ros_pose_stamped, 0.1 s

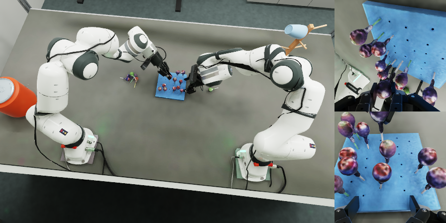R 430 -83 21, 5 67 -74, 100 -7 1, 84. L 433 18 115, -48 -66 -57, 83 -14 -53, 27. Camera -200 -5 1206, 34 2 -94, 9 -100 2
right_pose: {position: {x: 0.4300, y: -0.0828, z: 0.0206}, orientation: {x: -0.681, y: -0.638, z: -0.265, w: 0.244}}
right_gripper: {position: 0.0844}
left_pose: {position: {x: 0.4329, y: 0.0185, z: 0.1152}, orientation: {x: 0.600, y: 0.653, z: -0.459, w: 0.054}}
left_gripper: {position: 0.0273}

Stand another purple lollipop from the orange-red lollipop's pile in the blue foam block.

right_pose: {position: {x: 0.4283, y: -0.0848, z: 0.0016}, orientation: {x: -0.680, y: -0.640, z: -0.259, w: 0.245}}
right_gripper: {position: 0.0849}
left_pose: {position: {x: 0.4472, y: 0.0205, z: 0.0976}, orientation: {x: 0.585, y: 0.669, z: -0.456, w: 0.048}}
left_gripper: {position: 0.0004}
